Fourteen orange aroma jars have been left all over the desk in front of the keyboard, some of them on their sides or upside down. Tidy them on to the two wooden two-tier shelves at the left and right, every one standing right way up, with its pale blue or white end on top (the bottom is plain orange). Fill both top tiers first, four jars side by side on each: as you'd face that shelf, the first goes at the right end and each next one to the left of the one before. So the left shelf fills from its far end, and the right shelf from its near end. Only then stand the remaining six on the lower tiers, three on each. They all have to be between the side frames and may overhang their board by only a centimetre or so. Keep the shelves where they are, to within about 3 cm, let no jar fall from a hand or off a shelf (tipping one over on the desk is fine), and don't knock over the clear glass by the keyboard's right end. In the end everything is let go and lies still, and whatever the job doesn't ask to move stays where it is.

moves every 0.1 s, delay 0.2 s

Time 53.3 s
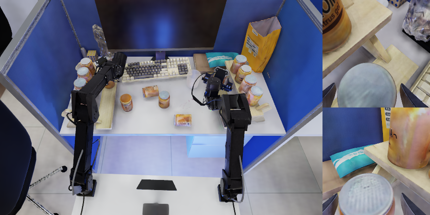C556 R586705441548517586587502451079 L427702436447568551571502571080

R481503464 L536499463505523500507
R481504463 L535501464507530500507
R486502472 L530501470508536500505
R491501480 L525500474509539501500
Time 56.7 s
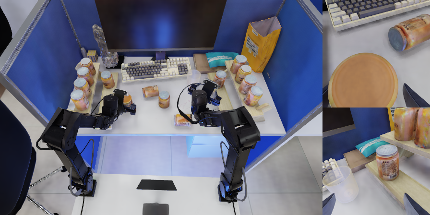C556 R561696413540521589588520456087 L456715404526549583595501469086

R475489485509493534500 L499499502501500500460
R474489486510492535500 L500498502501500500460
R474489486510492534500 L500497502501500500460
R474488486510493534500 L502488502499500498460
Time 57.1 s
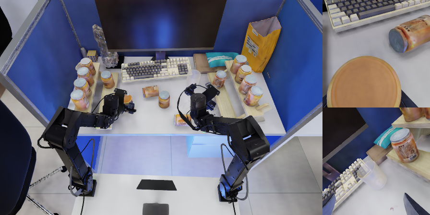C556 R550691407523523595575558468087 L456715405526549583595501469064

R474485486511493535500 L504479502498499496490
R472484485511493535500 L514470502494498489490
R471483485511493534500 L524463504491496482490
R466482484511493531500 L534463503484494473490
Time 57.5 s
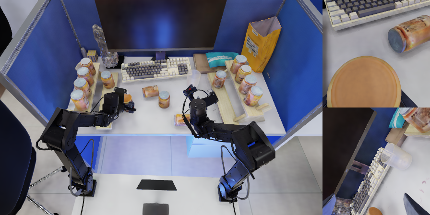C556 R540687401505518598545588482087 L457713405526553581596497471064

R464481483510494529500 L538467501478493466490
R465484484507496521500 L538470500474491462490
R470487486504499514500 L537474500472491461490
R477490491502501508500 L536475499471491461490
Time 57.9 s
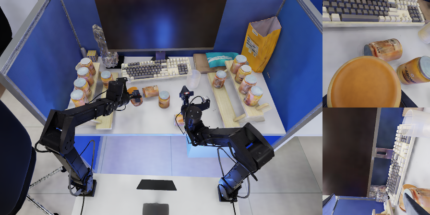C556 R526680394491505599510599496087 L469701407539558572590460483064

R484492494502501505500 L538473499472492461490
R491495497 L542469499473492461490
R494496498 L545466500474492461490
R497497499 L551462498479494467490
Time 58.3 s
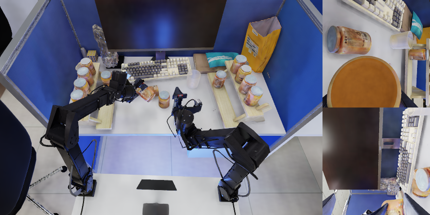C556 R517677390489502599500600498087 L482695408559558557561423515064

R499498500 L554459499484495473490
R501498501 L545463498491497482490
R501498501 L534469499496499489490
R501498501 L520479500499499494490
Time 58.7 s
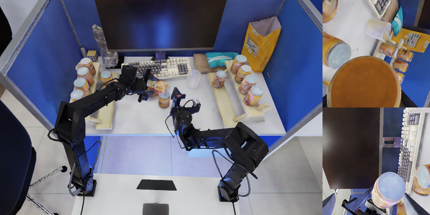C556 R516677390489501599500600499087 L498687407572549549531414541064

R500498500 L511485502501499497490
L505488502
L502489502
L501488502502499498490
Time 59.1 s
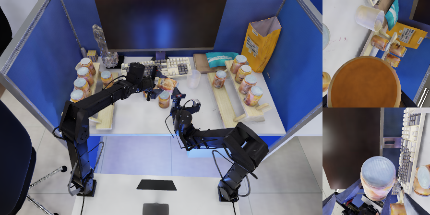C556 R516677390490501599499600499087 L508681406575546547523414546064

L501488502502499498490
L501489502503500498490
L501488502503500498490
L501489502503500498490
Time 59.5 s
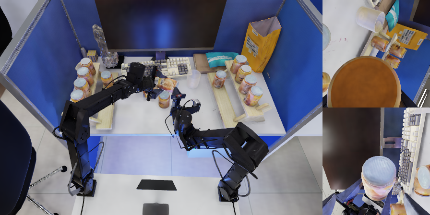C556 R516676390490501599499600499087 L508681406575546548523414546064

L501491501
L500494500
L500496500
L500497500
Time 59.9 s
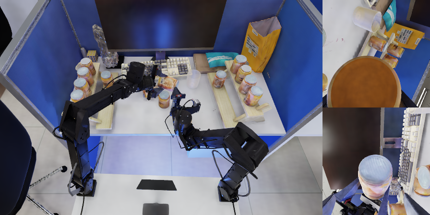C556 R516676390490501599500600499087 L508680407575544549522413545064

hold
hold
R499500511
R498500522500500501500
R497502530
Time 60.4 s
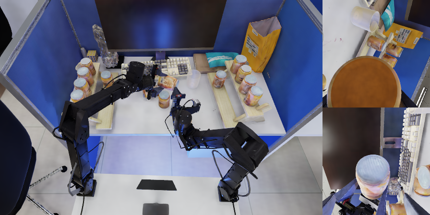C556 R516676390490501600499600499087 L508679407575544549522413544064

R496503532
R496503526
R497503519500498501500
R498503511500499501489
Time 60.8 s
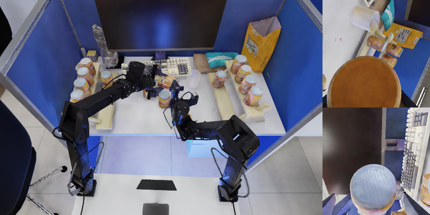C556 R515676401491500600499600500087 L508679407575544549522413544064

R498502505500499501489
R498499502500499501460
R499500501500499501460
R499500501500499501460
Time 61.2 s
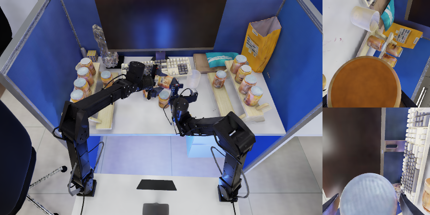C556 R515677405491500600499600500070 L508679407576543549521413544064

R499500501500499501460
R499500501500499501460
hold
hold
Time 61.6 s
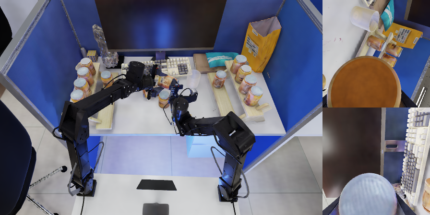C556 R515677405491500600499600500063 L508679407576543549521413544064

R498499500 L500501500499500500525
R498498500 L499502499499500500525
R500498500 L499502499499500501521
R502494500 L498507499
R509496502501502500490 L493506496497499502500
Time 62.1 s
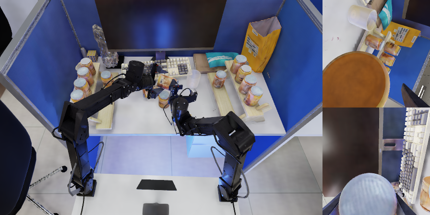C556 R514678406490502599499600498063 L508677407576542549521412543086

R515498504500502497490 L488503494496499502500
R525506518497505493490 L479500492493497502500
R532512531495507489490 L470499493491495502500
R536516538492508485490 L469507497486492503500
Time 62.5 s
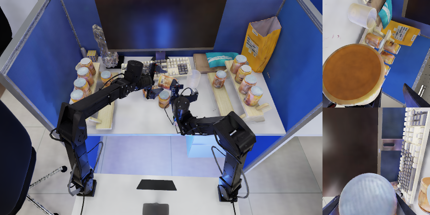C556 R517679407490504599502600496063 L507675405577542548520412544088

R536515538491506483490 L473516499483492503500
R539511527489504479490 L477526503477490503500
R541509516487503477490 L477528507474488503500
R548505504483503471490 L477538511469485503500
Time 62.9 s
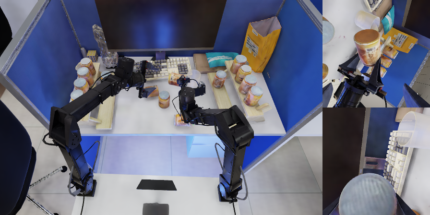C556 R528687420498516599517597485063 L498672404573547549517417553088

R553500498481502467490 L476549512464482504500
R557497494481503464490 L476554513462481504500
R558499492480503462490 L477555514463481504500
R561500491480504462490 L475558515466483504500
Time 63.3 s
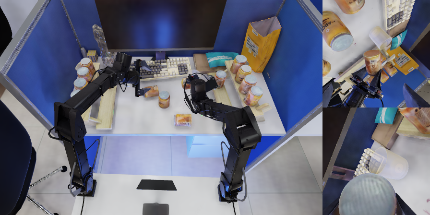C556 R548695423511540591552576460063 L490680410565563543503442581088

R563498492481505462490 L475560514468484504500
R565498494484505465490 L476557512475489504500
R564500495485505468490 L479553510481492503500
R550505497489504476490 L483543507487496502500
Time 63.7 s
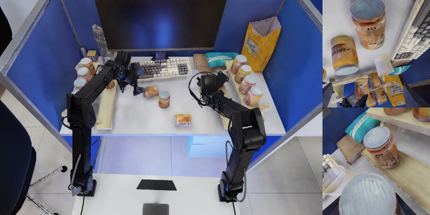C556 R567698420531553579574539445063 L483694418557576531488470595088

R536505498493503482490 L487534504491497502500
R521501500498503489490 L491525499493499502500
R511498500500503492490 L494520498494499502500
R507494500502503495490 L496516496495500502500
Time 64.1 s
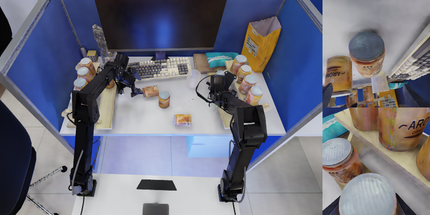C556 R587704418548554569580505440063 L477708423554580525481483597088

R507493500502503496490 L496515494495500502500
R506493500502503496490 L496513494495500502500
R505493500502503497490 L496513494495500502500
R506493499502503497490 L496514493494499502500
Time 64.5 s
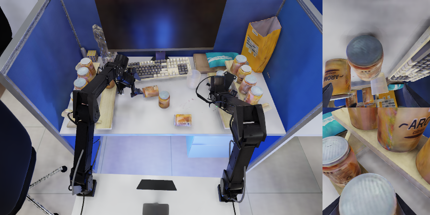C556 R588705418550554568580502440063 L476709424554580525481483597088

R505493499502503497490 L496514493494499502500
R504493499502502497490 L497511494495500502500
R503495500 L497507496497500502500
R502496500 L499504498
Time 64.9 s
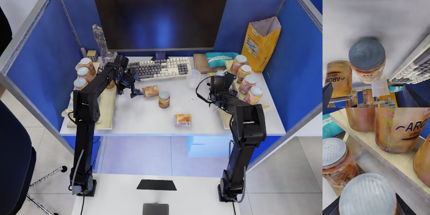C556 R589704418552552568579501439063 L476711423554581522481486597088

R501497500
R500498500
R500498500
hold
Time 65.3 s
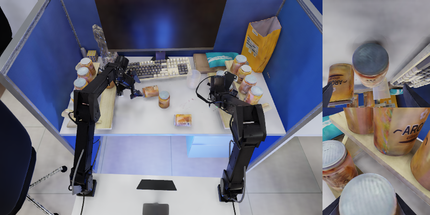C556 R589704418553551568579500439063 L475712422553582521481487597088

hold
hold
hold
R500503500 L505508502
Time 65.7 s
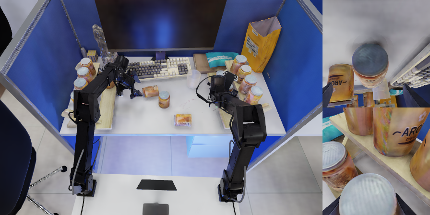C556 R589703418553551568579500439063 L475712423553582521481487597088

R500506500 L511516505
R499508500 L515523508
R500509500 L519523509
R500507500499500500517 L515517508
R499505500499500501517 L511512507
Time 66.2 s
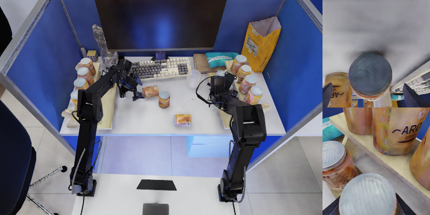C556 R590704418553550569579501439063 L479720424552583520482488598088

R499504500499500501514 L506505506502499499489
R498507498497499501500 L503501505501499499489
R494505492495497499500 L501499504501499499460
R490503487493494498500 L500500502501499499460
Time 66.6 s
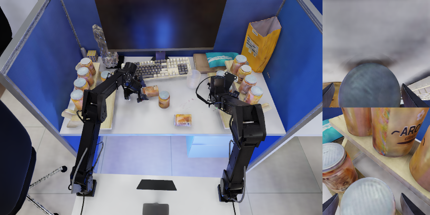C556 R590704418554549569578501438079 L483725425552583520482488598081

R481502476489490496500 L500499501500499499460
R475503467485486494500 L500499501500499500460
R468507464480479491506 L498490500501501502460
R466510464476475489506 L496481500502502504460
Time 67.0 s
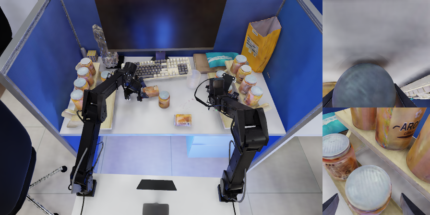C556 R586702412551552569583494444079 L483725425553582521481487597064

R467512469473471487506 L485471497504505511490
R468513473471469485500 L476464496505508516490
R469513477469467484500 L465461493507512524490
R470512480469467484500 L460461491509514529490
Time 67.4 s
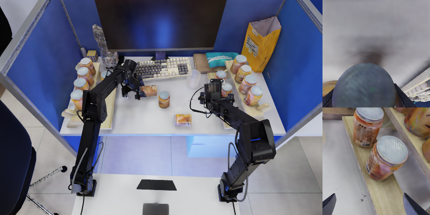C556 R574703400538563567592470477086 L479720425543588520486485598064

R471512481469467484500 L458468489509516534490
R472515480468467484500 L459469491510516535490
R472515479468467484500 L462470491510517536490
R472514479468467485500 L462470493510517536490
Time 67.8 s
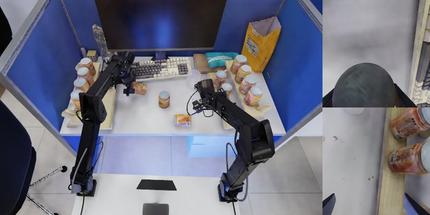C556 R564703394527578556583451527087 L464709422511597523511476596064

R471514479468467485500 L459473494511516537490
R471514478468467484500 L458475495511516537490
R467515475469468484500 L456476498513516537490
R464515474469469485500 L454478499514516537490
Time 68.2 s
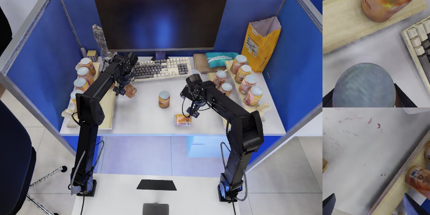C556 R554705390525589537552455572087 L451702417475591533543480588064

R460515473473475487500 L454484500513513533490
R459514472478480489500 L455488501513511530490
R465512474484487492500 L465493503511507522490
R474510478489493495500 L476494505509504515490
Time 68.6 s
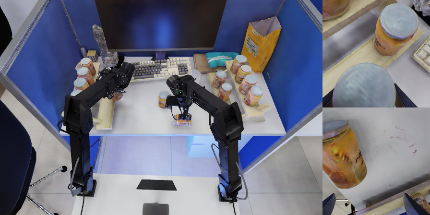C556 R538708384531593519515475596087 L436700413450571549566495575064

R486507484492498496500 L488493506507502509490
R493506488494500497500 L493491505506500506490
R499505490495500498500 L494489504506499504490
R502504491495501499500 L494488503505498503490
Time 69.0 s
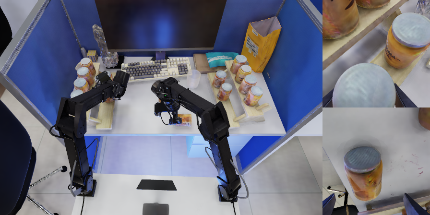C556 R528710380534593515503483599087 L429703413444561557572502569064

R503503492495501499500 L495488502504498503490
R503503492495501499500 L495489502504498503490
R503504491495501499500 L495489502504498503490
R503504491495501499500 L495488502504498503490
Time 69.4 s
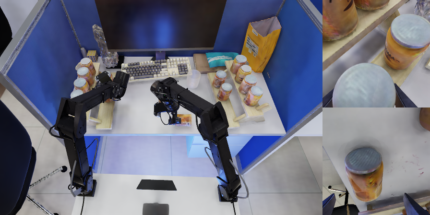C556 R527710380534593515503483599087 L429703414444559558573502568064

R502503493497500499500 L496490502503498502490
R501502496 L497494501
R501501498 L499497501
L499498501
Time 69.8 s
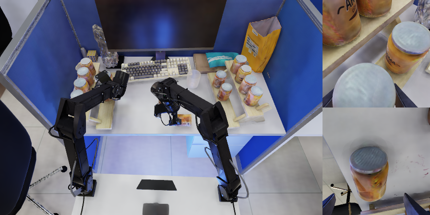C556 R528711378535593512503486599087 L428701414442557559572502569064

L500498501
L500498501
hold
hold
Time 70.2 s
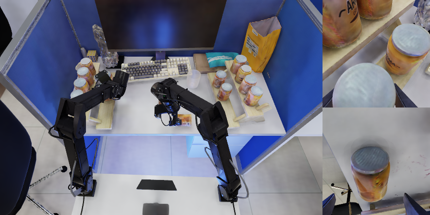C556 R528711378535593511503487599087 L428700414442556559572502570064

hold
R503509501 L500505500
R506519503 L500509500
R508526505 L500511500
R509528507 L500512499
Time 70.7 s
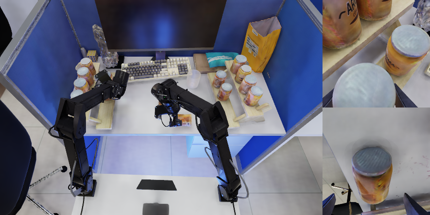C556 R529714377536593510503488599087 L428700414442556559572501570064

R507523507 L500510499499500500518
R505518507 L500508499499500500518
R503511505500500500489 L501506499499500500515
R501507503500500500489 L503509497497501499500
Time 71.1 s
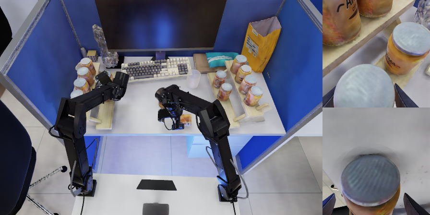C556 R532723378535593511504487599087 L428701415441555560571500570072

R500504502500500500460 L507507493496503499500
R500502502500499500460 L511505489496504499500
R500502500500499500460 L519503481496506499500
R500502501500500500460 L526503475497507498500
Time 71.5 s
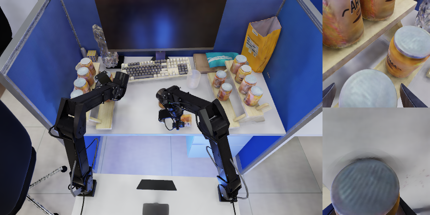C556 R533725379535593511504487599064 L427701414440554559571500571080

R503493502503502501460 L534505470496510499505
R506484502505505503490 L538507469496512499505
R518474505513512508490 L543508475496516499506
R531467511520518512490 L545508481496520499500
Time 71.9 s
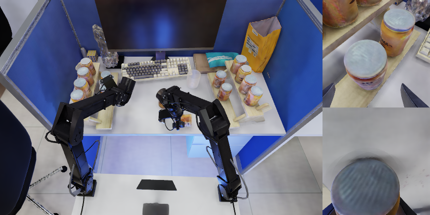C556 R533724379535593511505487599064 L438700405447555565578501563083

R538468516528526516490 L549509488495524499500
R537473518532530519490 L553509492495526499500
R534475518535532521490 L555510495495527499500
R531475520537532523490 L555510496495528499500
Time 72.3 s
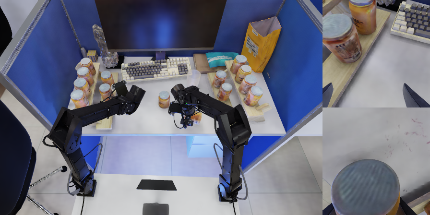C556 R545716380524593526532467589064 L455700399465557574591502542088

R531474521538532523490 L557510497495527499500
R532473522538533523490 L558512498495526500500
R534473522538534523490 L560513499495522500500
R536472522539534523490 L562512500496519499500
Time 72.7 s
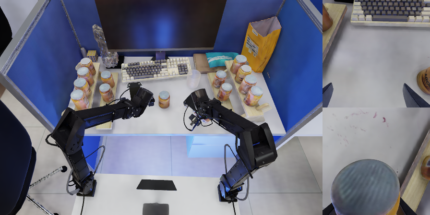C556 R557711382517583554572452550064 L474701399489559580599502512088

R540472521539534522490 L556513500496514499500
R544472521540534522490 L550513501497510499500
R550476521538532521490 L538512500497506500500
R554480520536529519490 L529512498496505500500
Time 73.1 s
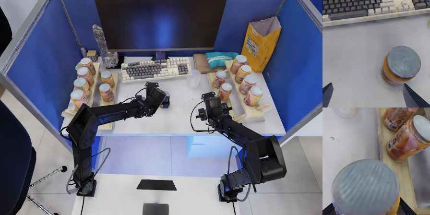C556 R571708387525562574594465497064 L495703401505561579600501493088

R545487517529522514490 L518511498497503500500
R534491514523516510490 L513510497497502500500
R519490511517510506490 L507509497497502501500
R508489509513506504490 L504508497497502501500
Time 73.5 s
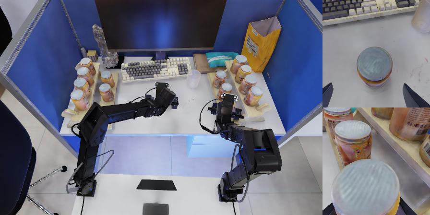C556 R588709392541544580591490459064 L505705401508561579599501489088

R504489506510504502490 L502508497497502501500
R504488505508503500490 L502509497497502500500
R503487504507502500490 L503509497
R503487504506502500490 L504508496498502500500
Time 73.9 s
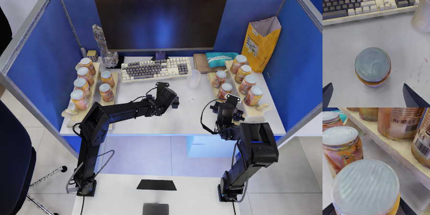C556 R590710394543539581589498454064 L505705402508561579599501489088

R503488504506502500490 L503507497
R503488504506502500490 L501505498
R503488504505502500490 L501503499
R502492503503501500490
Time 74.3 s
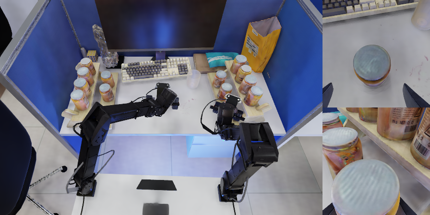C556 R591709394544538582588499453064 L505706401508562578599501488088

R501495502
R500496501
R500497501
hold
